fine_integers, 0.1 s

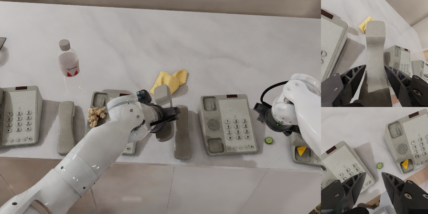R 569 -376 107, 35 -15 -92, -54 -84 -7, 38. L 596 -54 98, 55 -42 -72, 2 -86 51, 46. Camera 24 16 862, 63 -5 -77, -3 -100 5
56936,-37593,10748,29066,-8831,6065,3750,59563,-5393,9824,25139,2275,7438,4553

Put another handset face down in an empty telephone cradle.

56892,-35914,12819,29997,-8699,6394,4328,59172,-5917,10949,24080,2596,7124,0
